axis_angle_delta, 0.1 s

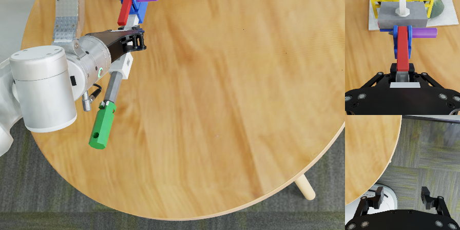R 530 -289 127, 19 4 -98, 16 -99 -1, 57. L 635 93 71, 63 1 -78, 0 -100 -1, 14. Camera 309 -208 715, 28 31 -91, 10 -95 -29

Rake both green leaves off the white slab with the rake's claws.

right position: 0.0 0.0 0.0; rotation: -0.98 0.18 -0.02 0.1; gripper: 5.8
left position: -2.6 0.0 -0.3; rotation: -0.24 0.96 -0.17 0.4; gripper: 0.0
